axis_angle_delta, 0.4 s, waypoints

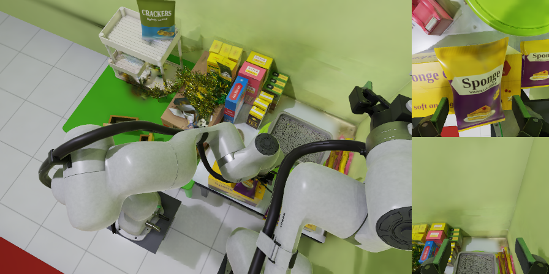R 370 -290 742, 91 0 -42, -1 -100 0, 91. L 250 -118 191, 0 -2 -100, -2 -100 2, 91. Camera -68 -78 1239, 35 17 -92, 43 -90 0

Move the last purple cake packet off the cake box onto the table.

right rotation: 0.78 0.62 0.04 0.1
left position: 0.3 -0.4 -1.7; rotation: 0.98 -0.13 0.18 1.0; gripper: 8.8
